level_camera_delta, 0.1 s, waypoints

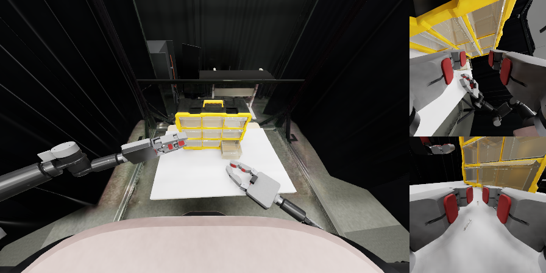R 148 632 323, -72 10 69, 69 0 72, 28. L -101 456 380, 89 8 44, 20 -95 -24, 61. Base. Camera 672, 0 75 66, 100 0 0

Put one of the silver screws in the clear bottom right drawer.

R501500500499501501499 L500500500501500500501 B500500500
